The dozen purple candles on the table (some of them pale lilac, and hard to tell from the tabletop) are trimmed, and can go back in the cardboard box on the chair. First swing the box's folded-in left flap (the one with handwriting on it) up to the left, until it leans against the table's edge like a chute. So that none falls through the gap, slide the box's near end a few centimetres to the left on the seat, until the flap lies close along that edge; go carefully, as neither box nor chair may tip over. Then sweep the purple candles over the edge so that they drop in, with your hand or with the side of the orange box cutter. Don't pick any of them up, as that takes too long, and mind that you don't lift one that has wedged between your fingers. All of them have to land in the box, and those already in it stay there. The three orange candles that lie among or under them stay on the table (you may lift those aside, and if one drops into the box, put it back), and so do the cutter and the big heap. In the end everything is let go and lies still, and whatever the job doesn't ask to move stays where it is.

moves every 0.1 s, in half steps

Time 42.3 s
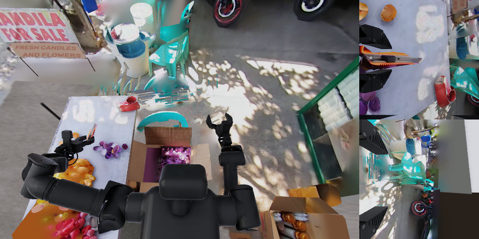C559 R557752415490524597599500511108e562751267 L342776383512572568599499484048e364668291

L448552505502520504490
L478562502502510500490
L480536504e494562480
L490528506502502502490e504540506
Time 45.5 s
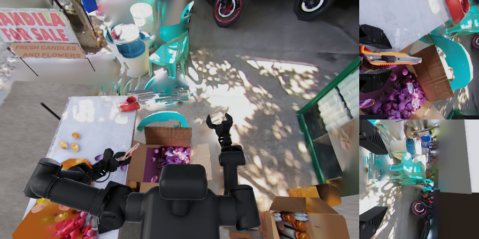C559 R557752415490524597599500511108e562751267 L407791355539572557582500443048e364670292

hold
hold
hold
hold
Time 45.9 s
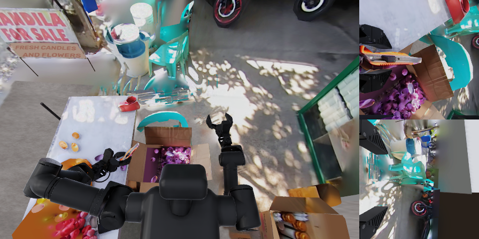C559 R557752415490524597599500511108e562751267 L407791355539572557582500443048e364669293

hold
hold
L496470502
L492442504502502498490
L472436492502496498490
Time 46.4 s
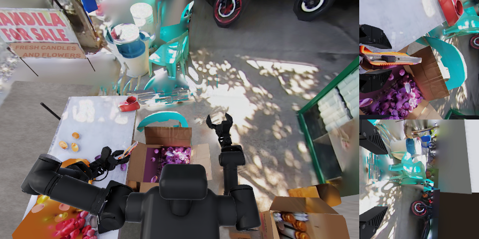C559 R557752415490524597599500511108e562751267 L405784356539571558582500443048e366663294

L450446473500486500490
L423460447498478500490
L401470433498472500490
L387480421498468502490
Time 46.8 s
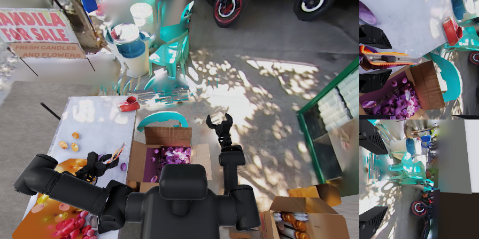C559 R557752415490524597599500511108e562751267 L388775346529571564591500458048e368655292

L387476421498468500490
L391478425498468500490
L397478431498472502490
L427484445498480502490
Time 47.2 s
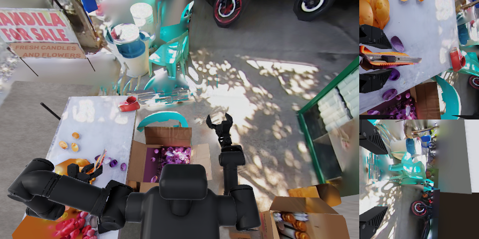C559 R557752415490524597599500511108e562751267 L367770332515572568598500479048e367653288

L448490461500486502490
L476494482500492498490
L492500494
L502498500
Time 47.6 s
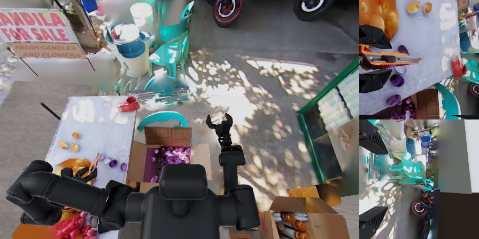C559 R557752415490524597599500511108e562751267 L362769328511572568599500484048e367653286

hold
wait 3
L494504526500510500490
L483506552500518500490
L469506594504528502490
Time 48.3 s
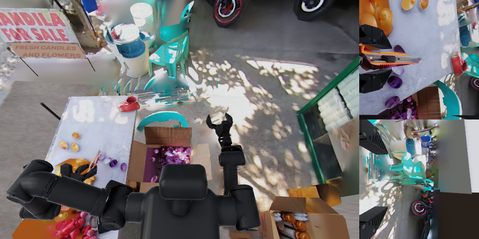C559 R557752415490524597599500511108e562751267 L360771335518573566597499474048e366654287

L463508614504536502490
L456506631504540504490
L452506635504540504490
L456512619504536502490
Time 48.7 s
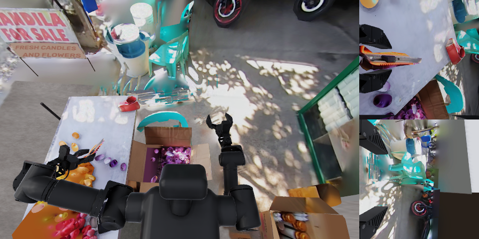C559 R557752415490524597599500511108e562751267 L354774358537573558585498447048e363665287

L463518600504530502490
L471508562506514502490
L475528540508500502490
L496556518502504500490
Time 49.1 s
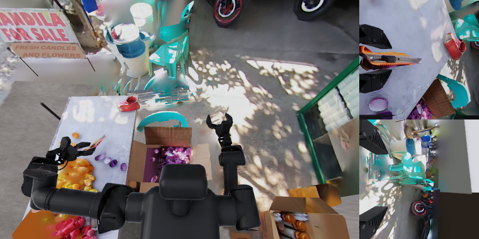C559 R557752415490524597599500511108e562751267 L351782367544573552577499436048e361685283

L488546514502496498490
L482522534510490500490
L496528526508494500490
L510524498502488498490
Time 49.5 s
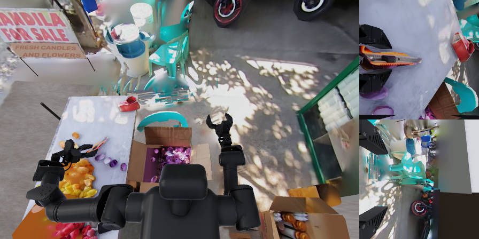C559 R557752415490524597599500511108e562751267 L349790370541572557580501441048e363701277

L514508494502486498490
L522504476498492502490
L522514478496488500490
L536528462490480502490e505402582
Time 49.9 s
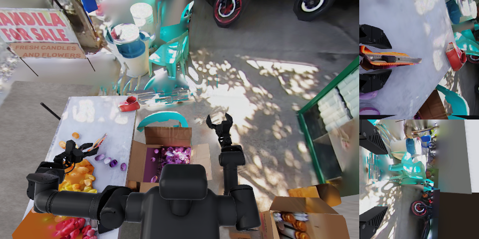C559 R557752415490524597599500511108e562751267 L353788371535569563587503450048e361686282

L547534439488474500490e509418558
L541518437492468500490
L545510447496470498490
L545506453498470496490
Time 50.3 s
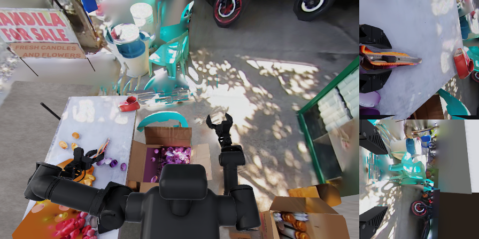C559 R557752415490524597599500511108e562751267 L360791361520571567595502470048e363673290

L543504457498470498490
L539502454498470498490
L537502452498472498490
L533504446498476498490
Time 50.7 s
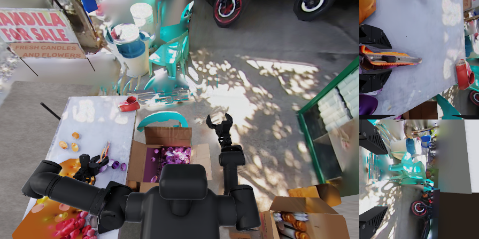C559 R557752415490524597599500511108e562751267 L367790353505571570600501492048e364670291

L531504440498480498490
L523506434498482498490
L519506432498482498490
L513506432498482498490
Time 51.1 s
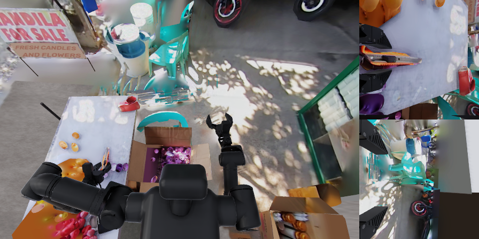C559 R557752415490524597599500511108e562751267 L371790341496571571600501505048e363672289

L515506434498482498490
L523506438498478500490
L535504444498474498490
L548504471498484498490
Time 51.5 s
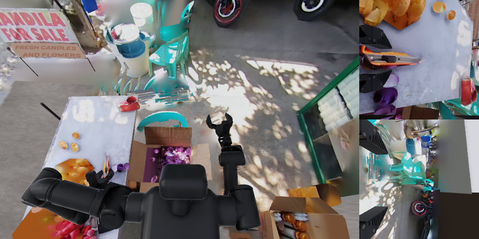C559 R557752415490524597599500511108e562751267 L376791330485571568598501520049e361676285

L558504495498494498490
L560498521
L558498533
L556496539502498498490
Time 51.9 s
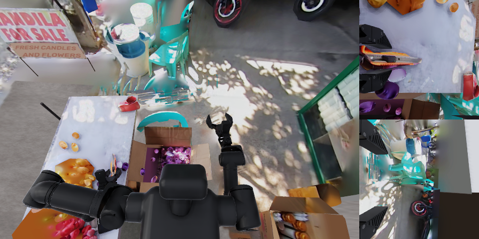C559 R557752415490524597599500511108e562751267 L388792333484572567597501522049e361679283

L556496537
L558496537
L556496539502498500490
L555496541
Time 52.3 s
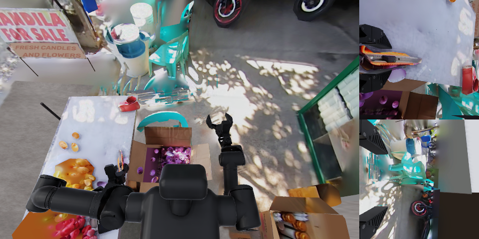C559 R557752415490524597599500511108e562751267 L398792339483572567597501524049e360684280

L555494541
L550494537
L544494533502498498490
L524496520
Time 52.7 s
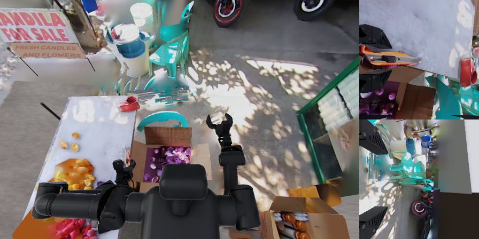C559 R557752415490524597599500511108e562751267 L408792345483572567597500524049e361691276

L508496510
hold
hold
hold
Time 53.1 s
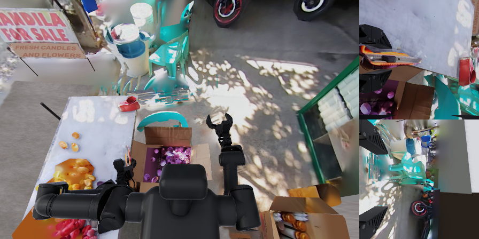C559 R557752415490524597599500511108e562751267 L408791346483572568597500524048e361691276

hold
hold
L484480512500498500490
L470460524500496500490
L455446543502496500490
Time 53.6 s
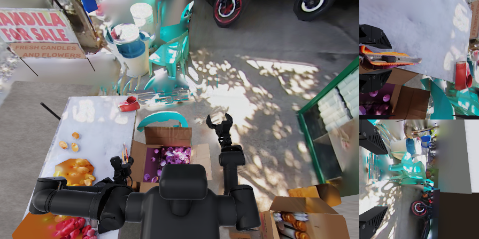C559 R557752415490524597599500511108e562751267 L403786349481572567596500527048e361684281

L445444553500496500490
L427462567502494502490
L415482577502492502490
L403494585502490502490
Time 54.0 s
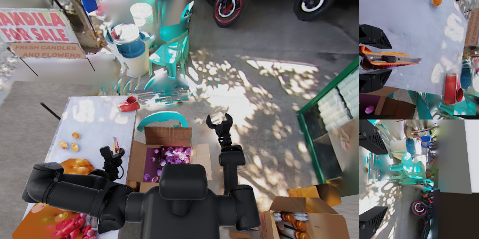C559 R557752415490524597599500511108e562751267 L387781363477573565594500533048e363670289

L403490593504490502490
L403490591502490502490
L403490591502490502490
L401490593504490502490
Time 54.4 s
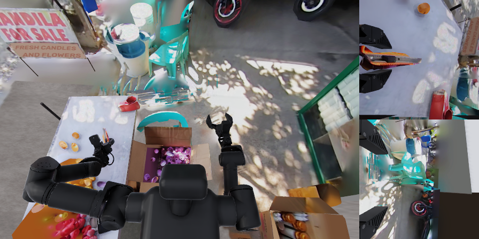C559 R557752415490524597599500511108e562751267 L368781380472573563592500540048e363670289

L399492591504490502490
L399492589502488500490
L409492583502490500490
L435492555504492502490e500536506
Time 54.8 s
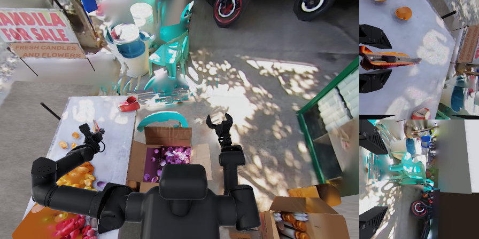C559 R557752415490524597599500511108e562751267 L350780397468572562589500546048e363678291

L433502551502492502490e515510546
L417512565498490500490
L417524573500492502490
L427546559500494504490
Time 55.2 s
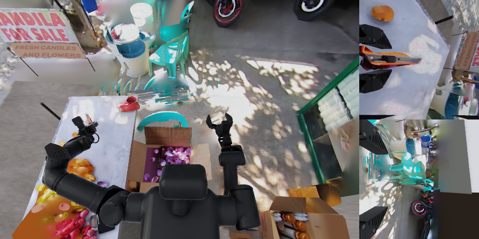C559 R557752415490524597599500511108e562751267 L335783410465572560586498552048e369680305

L448554529498496504490
L466542520
L482536508
L492530502
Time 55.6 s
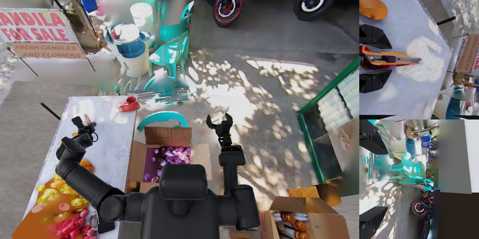C559 R557752415490524597599500511108e562751267 L329791414463572559585500553048e375687314

L498518498
L500506500
hold
hold
hold
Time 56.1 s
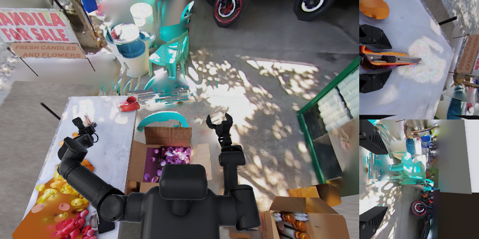C559 R557752415490524597599500511108e562751267 L329792414463572559585500553048e376689315

L502500502500500500522
L500500502500500500522
L500500500500500500520
L500502498500500500509
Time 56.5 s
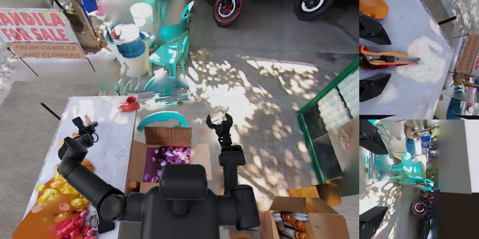C559 R557752415490524597599500511108e562751267 L329792414463571560585500553068e376689315

hold
hold
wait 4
L504476492
L508450486
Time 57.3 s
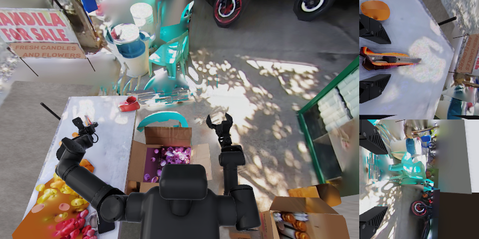C559 R557752415490524597599500511108e562751267 L329790412463572559585501553070e374686311

L520432472
L537428456
L553436431
L545444425500498494500
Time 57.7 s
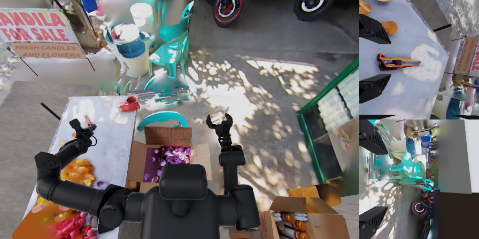C559 R557752415490524597599500511108e562751267 L334778400462572558585503553070e364679294

L549462455502498494500
L557468439500486490483e498660350
L565482403494474484483e514692332
L570494365488462478487e530722312
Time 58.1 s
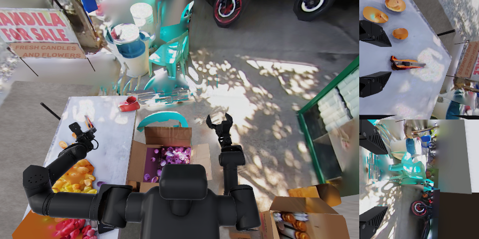C559 R557752415490524597599500511108e562751267 L340773390460574555581501558056e360678281

L586502337486454472495e547748295
L592510315484448468500e565774281
L601518297482444466500e583798271
L611524291482442462500e603812265
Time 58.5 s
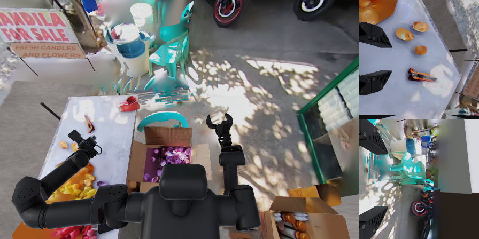C559 R557752415490524597599500511108e562751267 L344771370455579541568500574054e360678266

L623530290483442458500e621820268
L641536294485440454500e637816278
L665544304489442450500e649798298
L696554323491444446500e654764330
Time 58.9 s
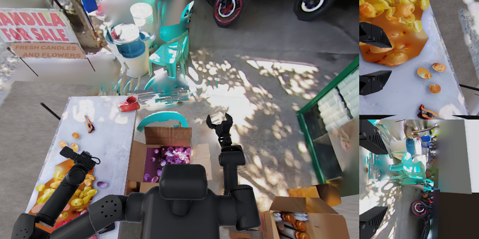C559 R557752415490524597599500511108e562751267 L346771336452586518541504591053e367692240

L716554351497450444500e646702370
L681530398501464456500e603598415
L589504421498474478500
L533502432494482490500
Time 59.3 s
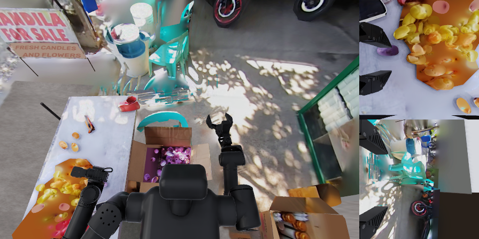C559 R557752415490524597599500511108e562751267 L373776314472596506517499599053e385711221

L523504448494488492500
L510502474498494496500e494470488
L502500490e490478498
hold
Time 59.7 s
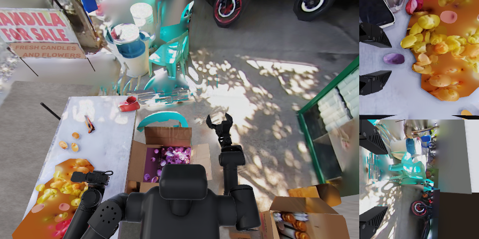C559 R557752415490524597599500511108e562751267 L375777309474597503513500599053e385707218

hold
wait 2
L498522504
L494544506
L494550502e466476524
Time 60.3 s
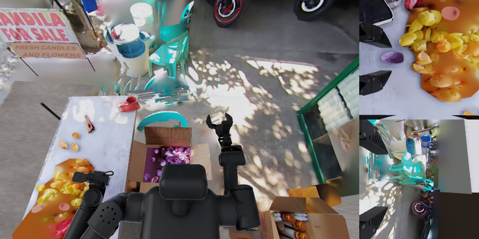C559 R557752415490524597599500511108e562751267 L375782310474596504513499599053e384707220

L494546500e460466527
L492544492
L490542492
L490536500498502500500e478488522
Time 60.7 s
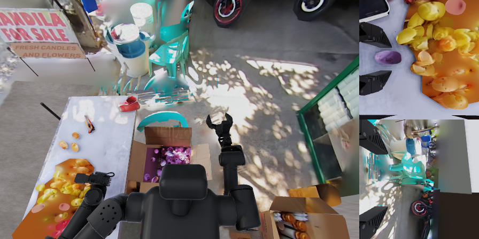C559 R557752415490524597599500511108e562751267 L373790310474597504513500599053e379703224

L492532504e472484530
L498520518498510500500
L506510534498518500500
L507500546500524500500
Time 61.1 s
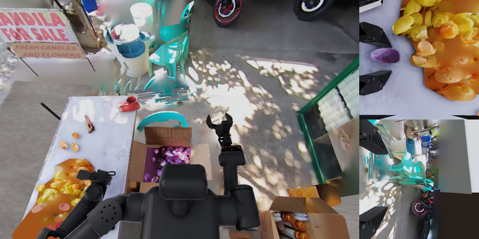C559 R557752415490524597599500511108e562751267 L374794315475597505523500597053e373701231

L507498546500524500500e465476548
L506500538500524502500e467470544
L508500530500526502500
L510502526498526500500
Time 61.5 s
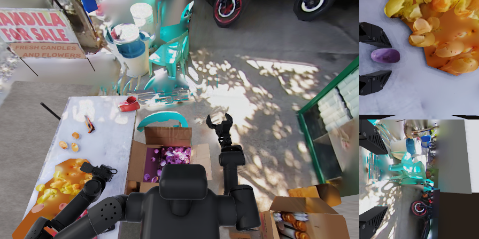C559 R557752415490524597599500511108e562751267 L376793323477597510541500591053e368697238

L510500528500526500500
L512500528500526502500
L512500526500526502500e484482532
L514500528500526500500
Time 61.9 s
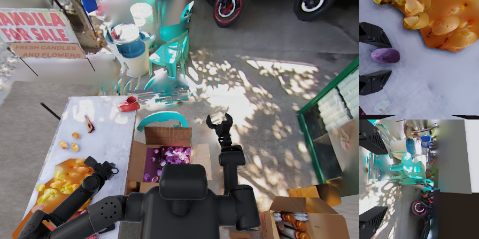C559 R557752415490524597599500511108e562751267 L379793329479597515558500582053e365694244

L514500524498526500500
L516500524500526502500
L518500524500526502500
L520502522500526500500
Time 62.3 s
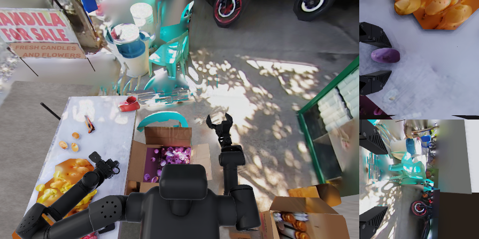C559 R557752415490524597599500511108e562751267 L384793334483597518573500569053e363692249

L520500524500526500500
L520500520500526502500
L522498520500526502500
L524500518500524500500
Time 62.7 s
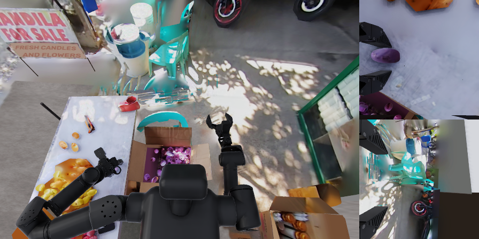C559 R557752415490524597599500511108e562751267 L389793339486597521584500554053e361691255

L524500518500526500500
L524500516500526502500e494486532
L524500516500526502500e494486532
L530502512500520502500
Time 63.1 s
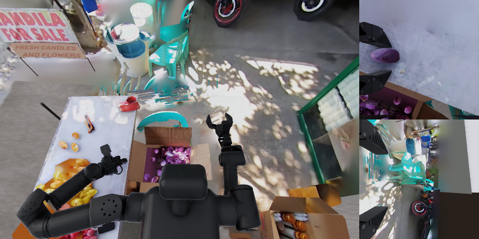C559 R557752415490524597599500511108e562751267 L395793342490597524593500537053e360689261

L534500514500512500500
L544500515500506500500
L546500517
L550502515
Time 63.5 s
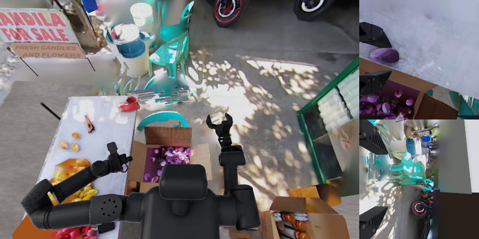C559 R557752415490524597599500511108e562751267 L404793346491597524594500534053e360689270

L548502515
L544500513
L542500513
L524502506
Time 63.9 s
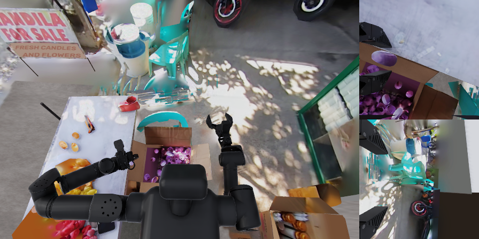C559 R557752415490524597599500511108e562751267 L413793349491597525594500534053e361689279

L506502498
L498502496
L498502498
hold
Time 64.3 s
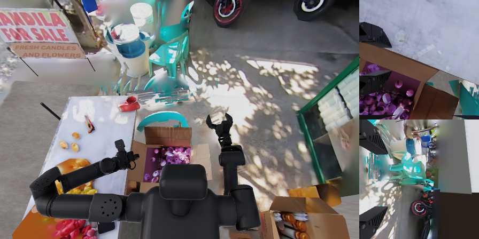C559 R557752415490524597599500511108e562751267 L413793349491597524594500533053e361689281

L498502498
hold
hold
hold
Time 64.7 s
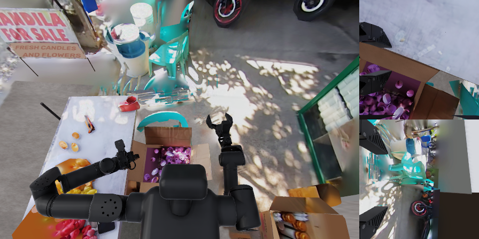C559 R557752415490524597599500511108e562751267 L413793349491597524594500534053e361689280

hold
hold
L506474498
L512448498
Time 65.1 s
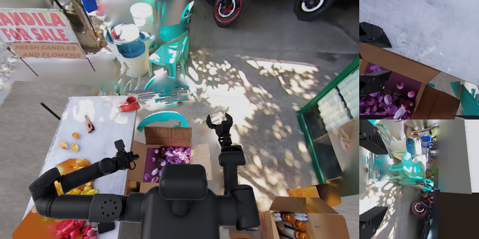C559 R557752415490524597599500511108e562751267 L413791348490597523594501534053e361689279

L534422498504508498500
L550412493506514500500
L564410485508520500540
L570412481510522500540
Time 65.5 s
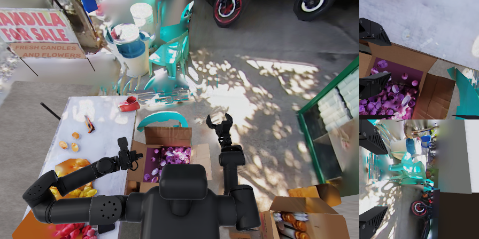C559 R557752415490524597599500511108e562751267 L423774344492596526597501524071e360688275

L554432483508518500540
L540450489506514500527
L520474496504506500516
L510490502502504498508
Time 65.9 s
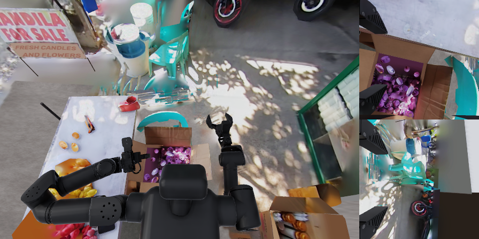C559 R557752415490524597599500511108e562751267 L430766342494595530599501517107e360688275

L502498502
L500496504
L500496504
L500498504
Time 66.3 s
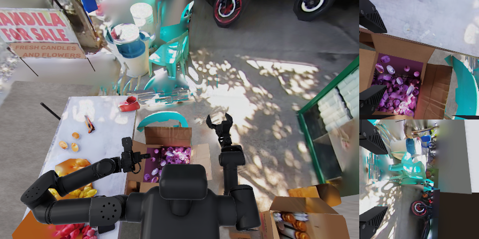C559 R557752415490524597599500511108e562751267 L430766342495595530599500516108e360688275

hold
hold
hold
hold
